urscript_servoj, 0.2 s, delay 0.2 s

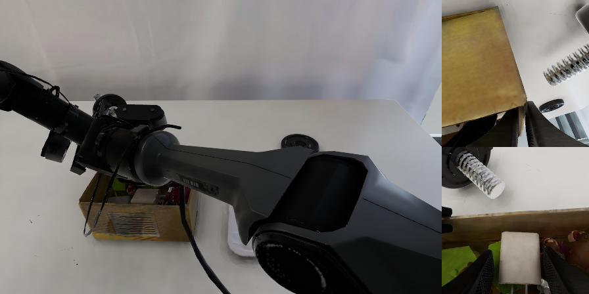R joints 56 144 -125 -35 58 74, 418 117 80, 65 -4 -76, -6 -100 0, 44. L joints -1 126 -93 -52 67 -55, 458 183 95, 17 -66 -73, 96 -5 27, 6. Camera -8 -16 457, 80 1 -60, 0 -100 -1
servoj([0.9819, 2.5064, -2.1862, -0.6111, 1.0076, 1.2985]) # right
rq_move(143) # right
servoj([-0.0096, 2.1960, -1.6185, -0.9045, 1.1742, -0.9624]) # left
rq_move(240) # left

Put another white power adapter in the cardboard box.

servoj([0.9744, 2.4147, -2.1927, -0.5644, 1.1011, 1.2410]) # right
rq_move(129) # right
rq_move(252) # left
